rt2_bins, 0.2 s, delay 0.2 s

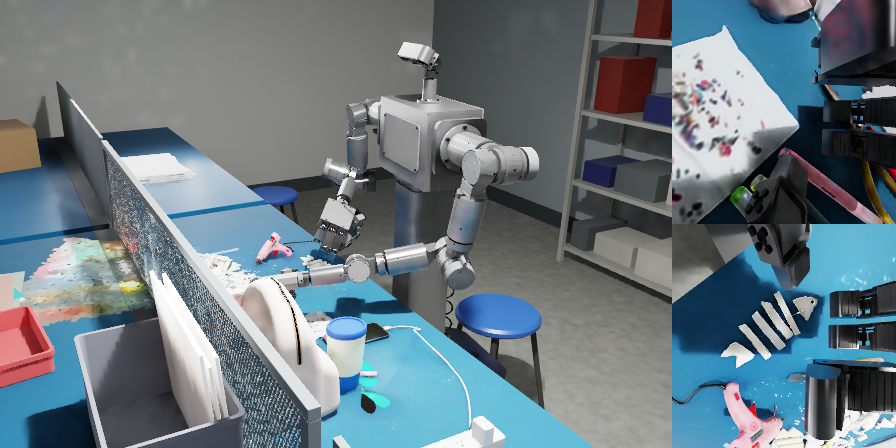R 265 -99 74, 6 -23 -97, -88 -47 6, 32, tips -60 -70 134, -66 -108 131, -42 -126 131, -5 -90 65. L 554 166 17, -1 4 -100, 99 13 -1, 29, tips -58 89 122, -59 122 118, -37 148 126, -11 105 33. Camera 904 1675 855, -32 -88 -34, -94 34 0

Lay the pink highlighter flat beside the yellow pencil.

0 128 128 128 128 128 128 184 128 128 128 128 128 128 128 128 128 128 128 128 134 127 128 128 127 128 192 128 128 128 128 128 128 129 126 127 128 128 128
